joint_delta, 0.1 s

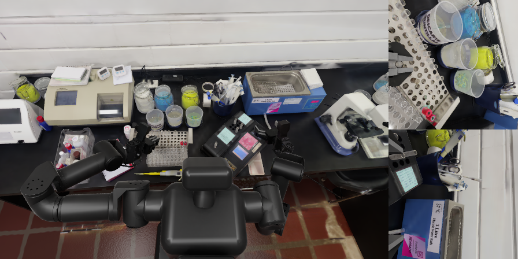R joints 0 -12 -27 -146 -4 69 40, 457 -325 189, 92 26 -27, 28 -96 1, 107. L joints -38 100 -53 -144 90 19 17, 382 225 125, 67 -41 -62, -52 -85 0, 11. Camera -180 44 1131, 53 -1 -85, 1 -100 2

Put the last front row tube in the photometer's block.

L468520539486554529494489
